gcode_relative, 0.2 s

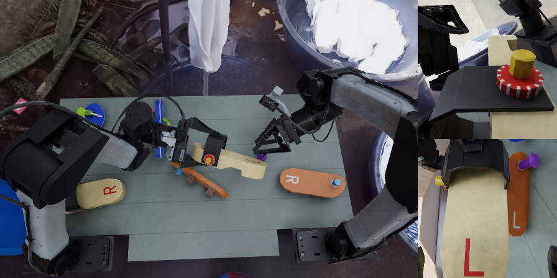R 241 -141 264, -34 84 -43, 46 -25 -85, 97. L 240 -22 247, -27 -96 -3, -84 25 -48, 75. Camera 55 3 883, 31 -3 -95, -3 -100 2

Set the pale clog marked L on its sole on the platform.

T1 G91 G1 X-0.1 Y0.6 Z-0.4 A0.0 B0.1 C0.1 S98.2
T2 G91 G1 X-0.2 Y-0.3 Z-0.1 A0.0 B0.0 C0.0 S34.1
